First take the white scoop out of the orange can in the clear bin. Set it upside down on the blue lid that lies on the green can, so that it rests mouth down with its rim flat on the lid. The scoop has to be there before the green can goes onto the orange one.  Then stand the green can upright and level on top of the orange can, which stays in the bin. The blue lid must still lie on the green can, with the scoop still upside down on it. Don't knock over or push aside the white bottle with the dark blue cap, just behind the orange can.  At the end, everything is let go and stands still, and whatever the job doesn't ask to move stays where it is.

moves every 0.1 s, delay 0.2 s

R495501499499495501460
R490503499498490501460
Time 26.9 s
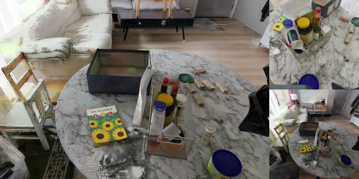C539 R577593332452572549574504567074

R483506502495482502470
R477511506493476502492
R473520512490472501509
R471527513487469500500
R470528513486468500500
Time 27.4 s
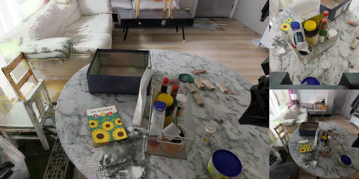C539 R573592334444572541564507576032

R472528510485467500500
R475529506484468499500
R478530504483469499500
R482530501482471498500
R485529499482474498500
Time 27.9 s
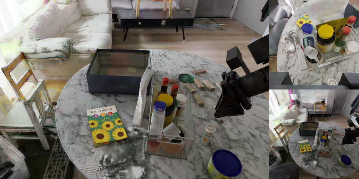C539 R562598345434574512535516592031

R489527496482478497500
R492526495483481497500
R496523492484486497500
R499522491486490496500
R504519487487494496500
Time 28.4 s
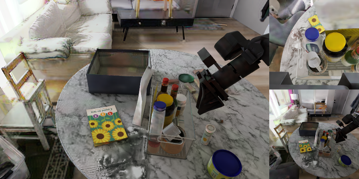C539 R555603353435575487509525596031

R505516487489496497500
R506515487489497497500
R504514490491498498500
R503515492491498498500
R503516492491499498500
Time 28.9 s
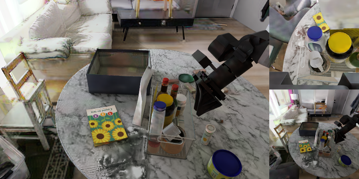C539 R555604352437575480504529596031

R504515494492499498500
R503510496495500498500
R502504498
hold
hold
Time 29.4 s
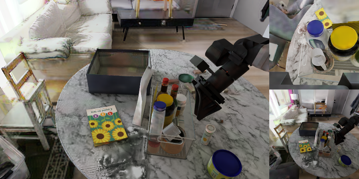C539 R556607350439574473504536593031

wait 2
R496502500501499501500
R493504499501498502500
R485510497501495502500
R478517496501493503500
R473523495501492502500
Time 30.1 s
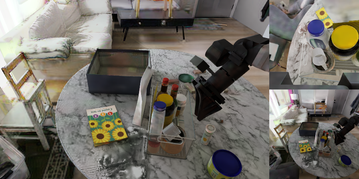C539 R556607350438574472503537593031

R469526494501491503500
R471524494502492503500
R474520496502493503500
R479518498503494502500
R481518498503495502500
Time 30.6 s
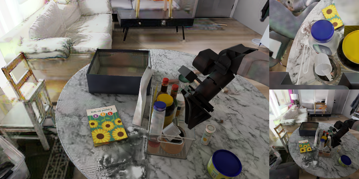C539 R548615347441573466495539592031

R484515499503496502500
R486513499503497502500
R489514498502497502500
R492515497501497501500
R493512498
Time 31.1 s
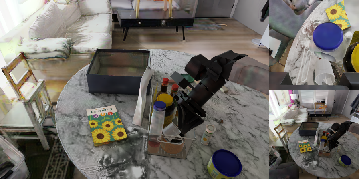C539 R544619345442572463490538592031

R493508499
R493508500
R493508499
R493507499
R493508499
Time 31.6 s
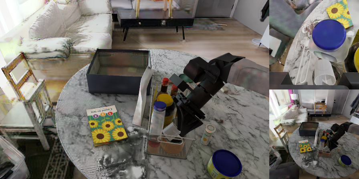C539 R544621345442572463489538592031

R494507499
R497505500
R499502501
hold
hold
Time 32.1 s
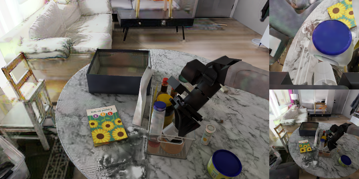C539 R542623345442572462487538592031

hold
hold
R501499500500501500495
R501499500500501500495
R501499500500501500490
R500496501501501500490
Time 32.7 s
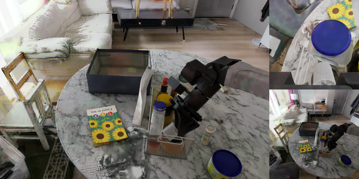C539 R542623345442572462487538592026

R500495501501500500490
R501496500501500500494
R501496500501501500493
R502497500501501499495
R503498500501501498495
